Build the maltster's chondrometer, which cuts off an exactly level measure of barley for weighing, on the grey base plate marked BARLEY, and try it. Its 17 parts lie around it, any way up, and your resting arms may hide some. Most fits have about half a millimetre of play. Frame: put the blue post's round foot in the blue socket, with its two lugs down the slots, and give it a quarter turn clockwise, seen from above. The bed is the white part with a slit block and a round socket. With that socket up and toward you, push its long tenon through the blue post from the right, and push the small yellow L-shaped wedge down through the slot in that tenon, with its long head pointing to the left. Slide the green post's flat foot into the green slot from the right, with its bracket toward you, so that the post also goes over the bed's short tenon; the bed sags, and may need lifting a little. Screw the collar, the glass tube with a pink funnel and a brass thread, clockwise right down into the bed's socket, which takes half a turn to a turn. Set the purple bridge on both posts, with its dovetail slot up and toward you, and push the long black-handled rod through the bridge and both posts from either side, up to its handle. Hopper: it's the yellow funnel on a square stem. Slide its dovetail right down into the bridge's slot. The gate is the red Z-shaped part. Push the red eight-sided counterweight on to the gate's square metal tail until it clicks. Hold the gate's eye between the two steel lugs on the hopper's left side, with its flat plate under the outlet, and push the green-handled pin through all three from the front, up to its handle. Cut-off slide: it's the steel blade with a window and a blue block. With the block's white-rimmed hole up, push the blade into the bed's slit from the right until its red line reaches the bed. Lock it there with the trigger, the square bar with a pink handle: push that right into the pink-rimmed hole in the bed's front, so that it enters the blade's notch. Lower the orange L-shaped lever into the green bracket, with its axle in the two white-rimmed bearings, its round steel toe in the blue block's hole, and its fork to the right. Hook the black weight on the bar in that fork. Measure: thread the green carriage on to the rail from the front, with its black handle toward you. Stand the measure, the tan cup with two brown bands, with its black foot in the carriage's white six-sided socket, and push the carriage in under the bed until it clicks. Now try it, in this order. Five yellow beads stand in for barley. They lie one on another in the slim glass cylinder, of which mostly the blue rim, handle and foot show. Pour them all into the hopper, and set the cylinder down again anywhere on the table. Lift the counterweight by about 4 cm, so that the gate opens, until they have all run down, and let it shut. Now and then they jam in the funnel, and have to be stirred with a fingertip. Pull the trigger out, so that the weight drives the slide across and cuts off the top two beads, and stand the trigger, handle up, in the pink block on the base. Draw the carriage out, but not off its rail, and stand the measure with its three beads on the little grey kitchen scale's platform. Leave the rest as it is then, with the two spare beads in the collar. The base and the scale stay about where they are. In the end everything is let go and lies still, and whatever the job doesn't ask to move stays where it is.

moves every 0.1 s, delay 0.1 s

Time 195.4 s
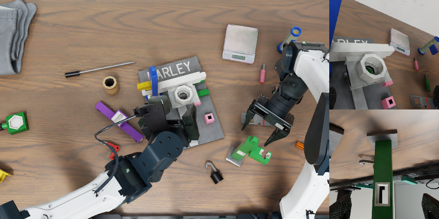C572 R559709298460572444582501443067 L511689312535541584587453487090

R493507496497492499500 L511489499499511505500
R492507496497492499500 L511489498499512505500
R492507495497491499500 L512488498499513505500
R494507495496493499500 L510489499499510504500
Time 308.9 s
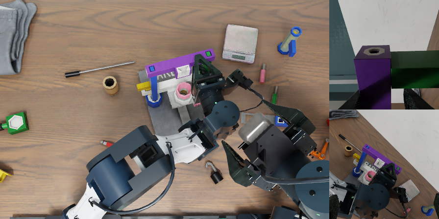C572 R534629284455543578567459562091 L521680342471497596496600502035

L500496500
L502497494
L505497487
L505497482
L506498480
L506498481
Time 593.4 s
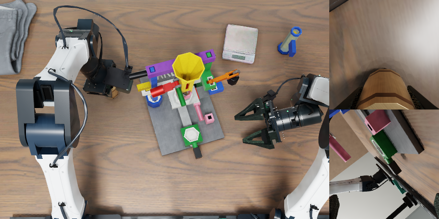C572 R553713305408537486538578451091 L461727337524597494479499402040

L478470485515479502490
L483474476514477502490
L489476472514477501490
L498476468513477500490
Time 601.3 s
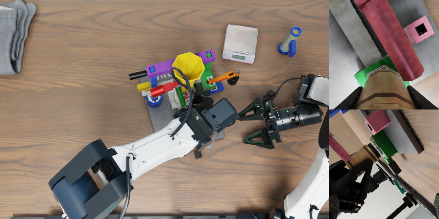C572 R553713305408537486539578451091 L522718304505595530597503477040

L498503498
L497503498
L498502498
L498501499
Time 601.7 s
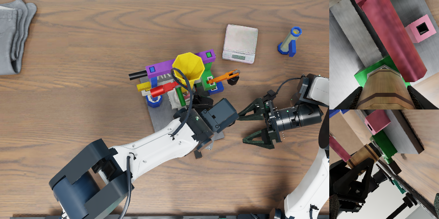C572 R553713305408537486539578451091 L521719304504595530597503477040

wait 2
L500502500
L499503500
L499505500499500500490
L499506500
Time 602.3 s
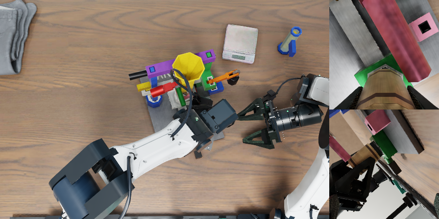C572 R553713305408537486539578451091 L521720304504595530597503477040

L500506501498500500490
L499507501
L499505501
L499504500
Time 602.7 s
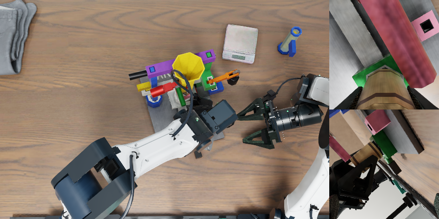C572 R553713305408537486539578451091 L521721304504595530597504477040

hold
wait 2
L500501500498500499516
L500501499498500499516
L500501499498500499514
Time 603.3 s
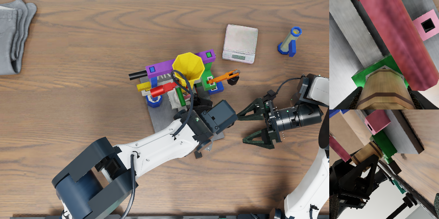C572 R553713305408537486539578451091 L521721304504596529597503477054

hold
hold
hold
L500497495
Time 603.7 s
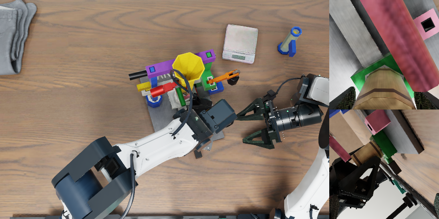C572 R553713305408537486539578451091 L521721304505596528597502477054

L499492490
L498486484
L496479480
L499472478
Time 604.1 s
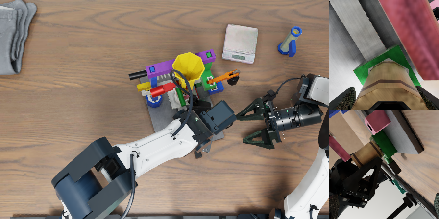C572 R553713305408537486539578451091 L519720299502597526597505476054

L500467479503500497500
L500475486503499497500
L500484493503499497500
L499490497502498498500
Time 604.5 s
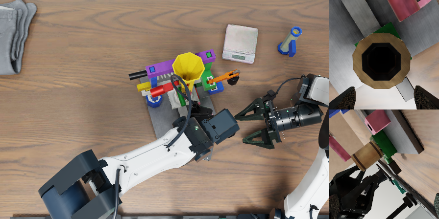C572 R553713305408537486539578451091 L520715296504596526597503475054

L499491498
L500490499502499499500
L501490499502499499500
L501491499503499498500
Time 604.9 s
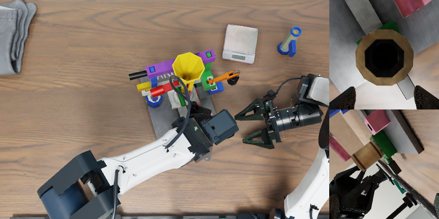C572 R553713305408537486539578451091 L519715295504597526597503476054

L502492500503499498500
L500495501
hold
hold
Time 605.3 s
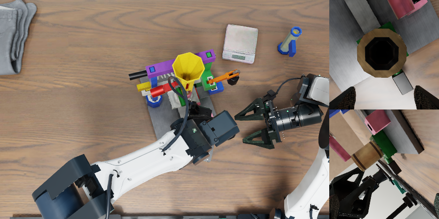C572 R553713305408537486539578451091 L520713295505596528597502477054

hold
hold
hold
hold
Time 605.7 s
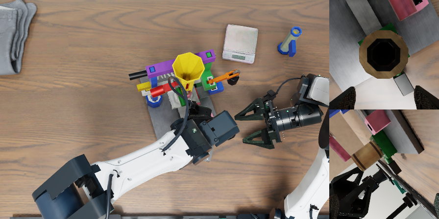C572 R553713305408537486539578451091 L519713295505596528597502477054

R500500498505496494460 L499501491500506494500
R500500497509493489460 L498501482500511487500
R500498494512491484467 L492497477500514483500
R500495492513491481484 L490495477499516480500
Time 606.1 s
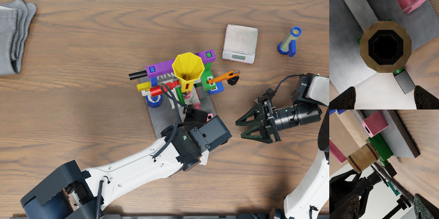C572 R552714305412545485547579461044 L518713292517593531595492471054

R501496490512492480492 L484495482499516479536
R501497489511492479500 L478496488500515479536
R500498489510493479500 L473495497502514479517
R500498489511494478500 L471493502505514479500
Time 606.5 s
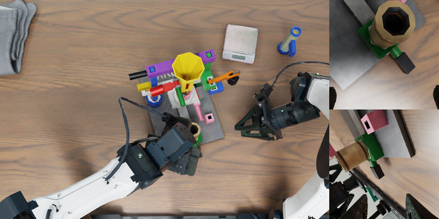C572 R551713303426566487567572482037 L508711291544583535587470461090

R500498489511496479500 L470493508507513481500
R501498490510497480500 L473492510509514482500
R502500492507499484500 L483493508508514486500
R501500492508499485500 L485492508510515487500
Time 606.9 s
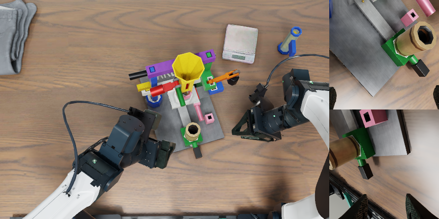C572 R550711300439578491579561494037 L497709297556572541581461456090

R500500492510499484500 L483490513512515487500
R500499493509499486500 L486491510510513489500
R499498493511500486500 L489492508511514490500
R498500492513500484500 L489494509511515490500
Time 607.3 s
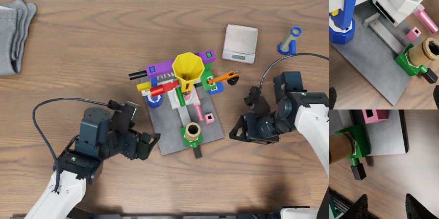C572 R548711298450586499586550505037 L489707304565560547575460448090

R495499489516500483500 L487496509510513491500
R496499490517501483500 L491495506509513492500
R496501490518503484500 L495494504508513492500
R495503491519503484500 L496493504507511493500
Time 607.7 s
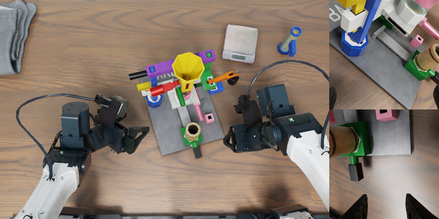C572 R543710294462591515592535520037 L483707308570553548570460441090

R493506491520505486500 L499491502506510494500
R492508492521506487500 L503489502506508495500
R490511492521508489500 L504489502505507496500
R489512494522509491500 L504490503504505496500
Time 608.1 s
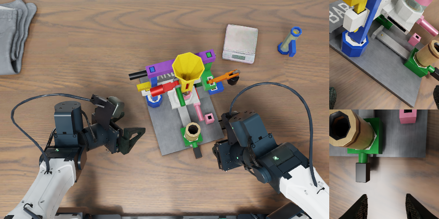C572 R535712289469589534593519533037 L482707308573550546566461436090

R498508499515510493500 L503491503503504496500
R502507501514512495500 L503492503502504496500
R498505503514510497500 L502492503502503497500
R496506500513508497500 L502493503502502498500
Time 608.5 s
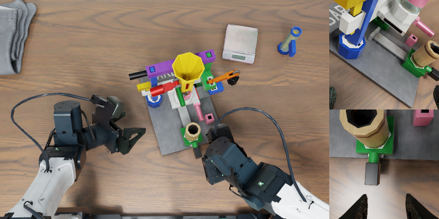C572 R530715286474584547594510534037 L483706308576548544564460434090

R499507502510509496500 L501495502
R501507503509509497500 L500497502
R502506503508508498500 L500499502
R503504503508507498500
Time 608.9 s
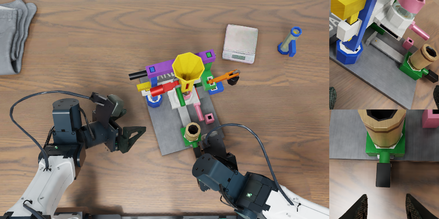C572 R527718285477581554594506533037 L483705309577546544562460433090

R502504503507506498500
R501504502507506498500
R501504502507506498500
R502503503506506498500
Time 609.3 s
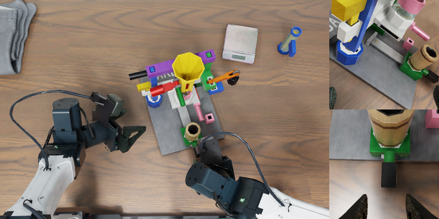C572 R525719284479579557595502532037 L483705309577546544562460433090

R505501504505505499500
R505499505504505500500
R505498505504504501500
R504499504504504501500
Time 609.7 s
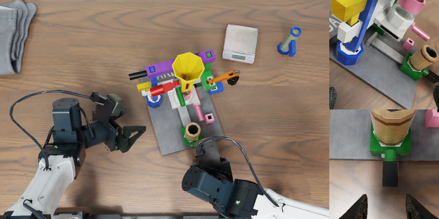C572 R525720284480578559595501531037 L483705309577546544562460433090

R504499504503504500500
R504499503503503500500
R503499502
R502500501
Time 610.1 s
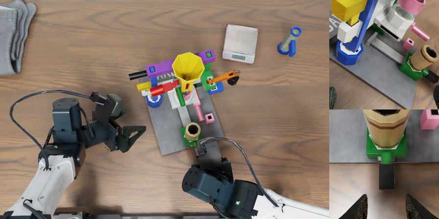C572 R526720285482577562596500528037 L483705309577546544563460433090

hold
hold
hold
hold
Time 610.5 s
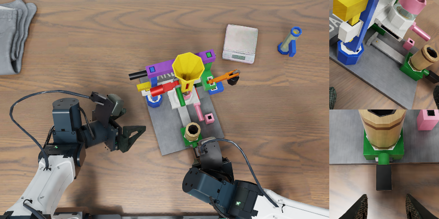C572 R526719285482576563596500527037 L483705309577546545563460433090

R498504504
R498508508
R500510507
R503513505498499496500
R501512505498498497500
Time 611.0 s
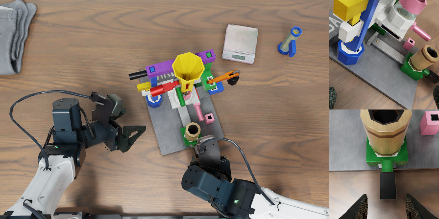C572 R525721287481574564596502526037 L483705309577546545563460433090

R501511504497498497500
R501511503497498497500
R500511504497498498500
R500511504498498498500
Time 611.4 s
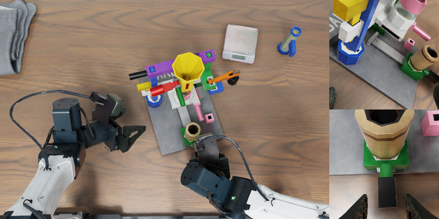C572 R524723289481574564597502526037 L483705309577546545563460433090

R501512503498498497500
R501512502498497497500
R502509501497498497500
R503507500497498497500
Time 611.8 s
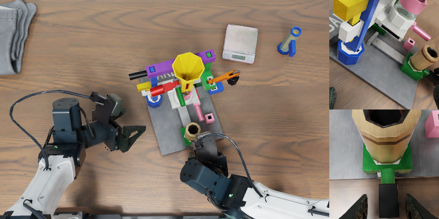C572 R524725290481574564596502526037 L483705309577546545563460433090

R502505500497498497500
R501505499498498497500
R501505499498498498500
R501505499498498498500
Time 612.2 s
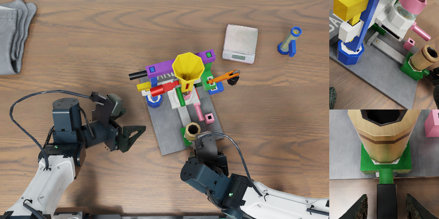C572 R524725290482575564596501527037 L483705309577546545563460433090

R501503500
R501502500
hold
hold
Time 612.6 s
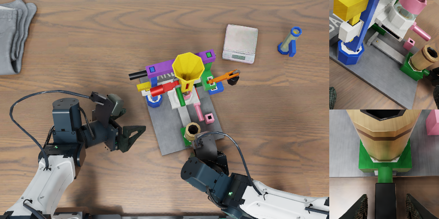C572 R525726290481576562596500528037 L483705309577546545563460433090

hold
R500500500500501500495
R500500500500501500495
R500500500500501500494
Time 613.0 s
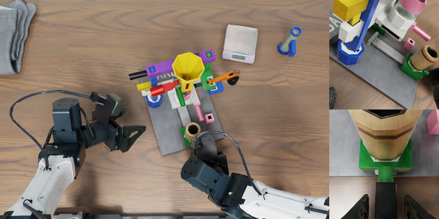C572 R525726290482576562596500528031 L483705309577546545563460433090

R500499500500501500494
R499499500500500500494
R499499501500500501494
R498498501501500501494
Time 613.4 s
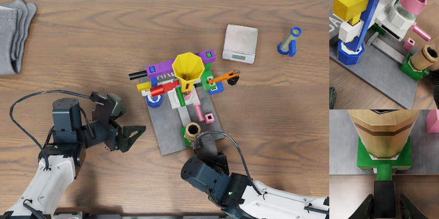C572 R525726290482577562596500528024 L483705309577546545563460433090

R498498501500500501494
R498498501500500501494
R499498501501500501494
R499498501501501500494
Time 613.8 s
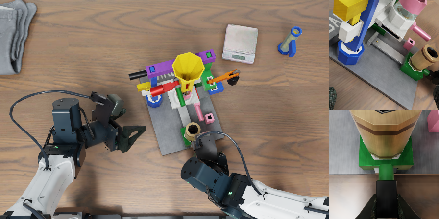C572 R525726290482577561596500529018 L483705309577546545563460433090

R499498501501501500495
R500498502501501500495
R500498502501501500507
R500498502
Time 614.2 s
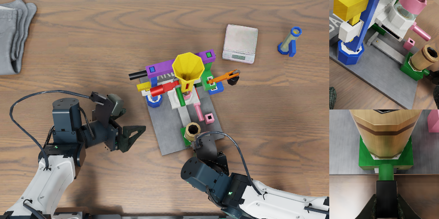C572 R525726290482577561596500529018 L483705309577546545563460433090

R500498502
R500498502
R500498502
R500498502
R500498502
R499499502
R499498501
R500499501
R500499502
R500499502
hold
R498496505502501501500
R497493508504502502500
R495493513506502503500
R494493518507501503500
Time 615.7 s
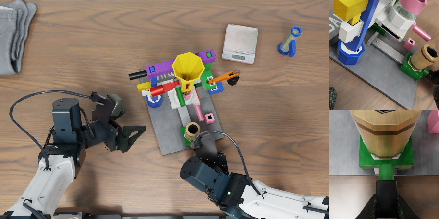C572 R524726291482576563596500528018 L483705309577546545563460433090

R494494520507501503500
R494494520507500502500
R494494521507500502500
R494494521507499502500
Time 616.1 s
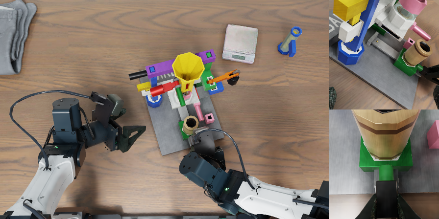C572 R523726296481572567596501527018 L483705309577546545563460433090

R494494521507499502500
R494494521507499502500
R494494521507500502500
R494494521507500502500
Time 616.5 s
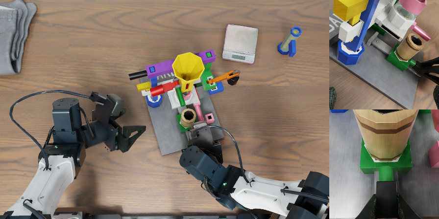C572 R521726301480567571596501527018 L483705309577546545563460433090

R494494521507499502500
R494494521507499502500
R494494521506499502500
R494494520506499501500
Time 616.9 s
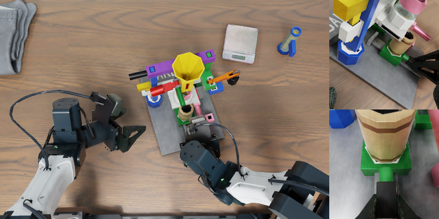C572 R519726307478562575596501527018 L483705309577546545563460433090

R495494516505499501500
R496494514504499501500
R496494513504499502500
R496494514505499502500
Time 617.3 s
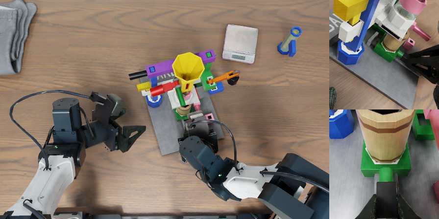C572 R518726310478559577596501527018 L483705309577546545563460433090

R496494513504499502500
R496494512504500502500
R496494512504500502500
R497494511503500502500
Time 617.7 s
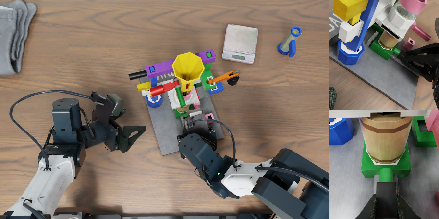C572 R518726312478557579596500527018 L483705309577546545563460433090

R497494510502499502500
R497494509
R498495507
R498495506
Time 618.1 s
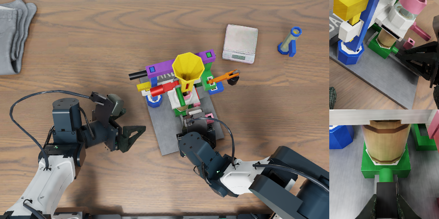C572 R518726313478557579596501527018 L483705309577546545563460433090

R498495506
R498495507
R498495506
R498495506
R498495506
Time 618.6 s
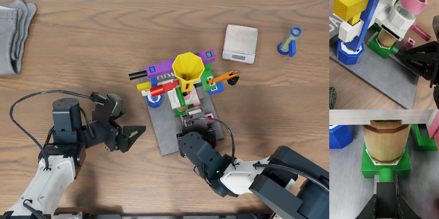C572 R518726313478557579596500527018 L483705309577546545563460433090

R498495506
R498495506
R498495506
R498495506
R498495506
R498497503501500501490
R498499501500499500490
R498498501500499501514
R498498501500499501515
R498499500500499501510
